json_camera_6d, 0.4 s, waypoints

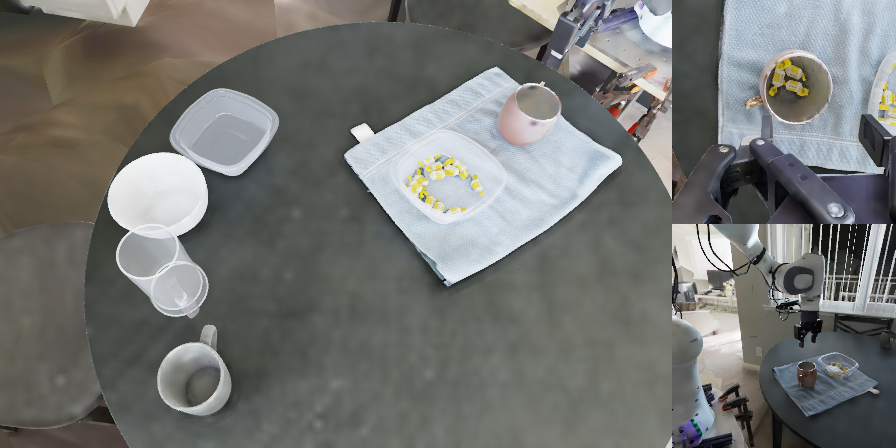R 366 -271 751, 1 49 87, -72 61 -33, 67. Camera 763, -1 -46 -89
{"arm": {"position": [0.366, -0.271, 0.751], "rotation": [0.694, 0.623, -0.360, -0.719, 0.610, -0.332], "gripper": 0.067}}

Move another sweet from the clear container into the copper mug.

{"arm": {"position": [0.361, -0.273, 0.749], "rotation": [0.681, 0.646, -0.346, -0.732, 0.606, -0.310], "gripper": 0.088}}
